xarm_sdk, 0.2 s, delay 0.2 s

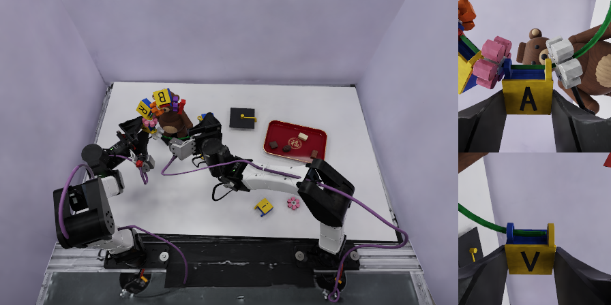R 372 77 235, 91 40 -11, 15 -8 98, 43. L 370 281 221, 67 -74 7, -11 -19 -97, 43. Camera -172 12 949, 52 0 -86, -1 -100 0
right.set_servo_cartesian([371.8, 77.1, 234.7, 96.4, -7.8, 112.9])
right.set_gripper_position(416)
left.set_servo_cartesian([369.8, 281.4, 221.5, -85.9, -12.3, -138.5])
left.set_gripper_position(418)

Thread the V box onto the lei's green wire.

right.set_servo_cartesian([367.2, 83.8, 223.8, 94.7, -11.5, 112.5])
right.set_gripper_position(385)
left.set_servo_cartesian([370.2, 281.8, 221.6, -85.8, -12.3, -138.3])
left.set_gripper_position(0)
